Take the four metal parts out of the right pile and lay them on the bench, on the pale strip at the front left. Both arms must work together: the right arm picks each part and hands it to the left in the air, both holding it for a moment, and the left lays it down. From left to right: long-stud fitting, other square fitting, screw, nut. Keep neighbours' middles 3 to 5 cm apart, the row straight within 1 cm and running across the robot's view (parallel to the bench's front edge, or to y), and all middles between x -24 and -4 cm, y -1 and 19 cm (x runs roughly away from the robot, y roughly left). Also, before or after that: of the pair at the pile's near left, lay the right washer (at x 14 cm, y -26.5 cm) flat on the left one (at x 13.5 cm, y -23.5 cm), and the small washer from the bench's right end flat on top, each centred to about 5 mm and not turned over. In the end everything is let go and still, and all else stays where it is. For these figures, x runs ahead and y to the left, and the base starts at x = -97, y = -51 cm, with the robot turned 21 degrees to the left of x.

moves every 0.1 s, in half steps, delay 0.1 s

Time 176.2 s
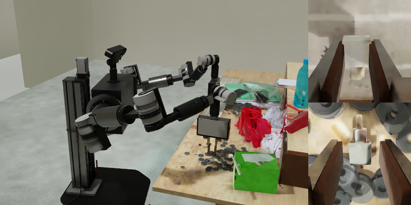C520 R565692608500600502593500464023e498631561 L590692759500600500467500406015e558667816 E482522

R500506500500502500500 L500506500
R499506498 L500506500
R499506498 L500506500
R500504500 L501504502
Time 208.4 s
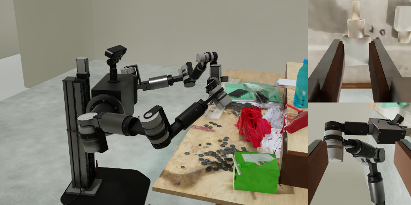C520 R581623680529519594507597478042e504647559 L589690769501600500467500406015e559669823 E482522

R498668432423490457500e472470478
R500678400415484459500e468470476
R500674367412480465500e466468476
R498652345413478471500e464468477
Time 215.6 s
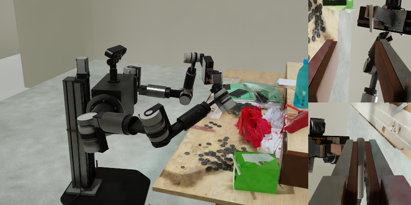C520 R582632677525526593507596471004e505647561 L577632701509516402500401483024e551695804 E482522

R501448548529506513497 L487450442467492505500
R501448548530508512497 L487450442466494503500
R500474527516504506497 L493474468481498503500e488516484
R498498505 L496500493e505500511
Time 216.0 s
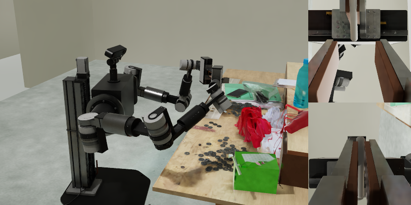C520 R583621687529509595498600492004e507650563 L575621689514492401503400508024e544702794 E482522

hold
hold
hold
L501498497500500500489
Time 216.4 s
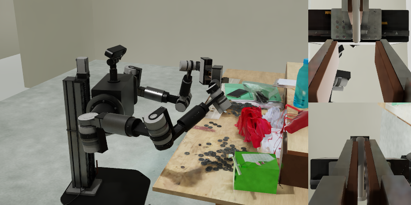C520 R583621687528508596497600492004e508651563 L575622689515492401504400509024e545702795 E482522

L501498493500500500489
L501498493
L501500493e512490521
L501500493e517490525
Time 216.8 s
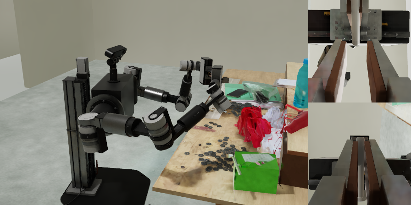C520 R583621687528508596497600492004e508651563 L575621688514492401504400509013e545701795 E482522

L503500496
L500498496
L500498496
L500500496e510492515
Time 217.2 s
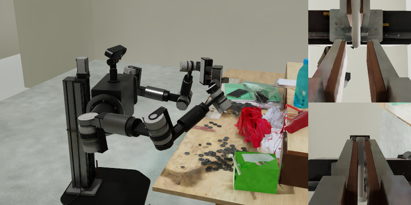C520 R583621687528508596497600492004e508651563 L575621687515492401504400509013e547700798 E482522

L500500496e511490519
L503500496
L502500495
L500500496
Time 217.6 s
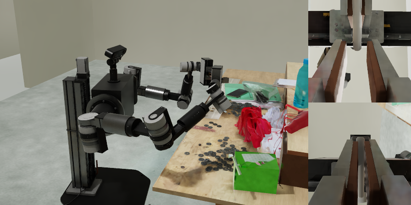C520 R583621687528508596497600492004e508651563 L575622686515492401504400509013e548699800 E482522

L500498496
L500498496e509490513
L500500496e510490515
hold
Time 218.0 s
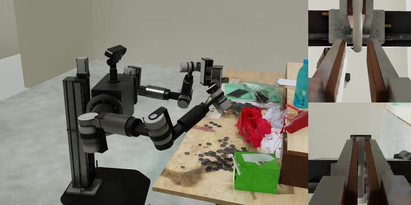C520 R583621687528508596497600492004e508651563 L575622684514492401504400509013e549698801 E482522

hold
hold
hold
L500498500500498500487
L500498500500498500487
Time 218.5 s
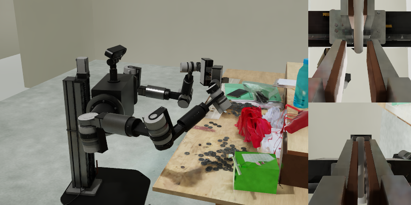C520 R583621687528508596497600492004e508651563 L575622684515492401504400509008e549698801 E482522

hold
hold
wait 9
R500498500500500500539
R500498500500500500539
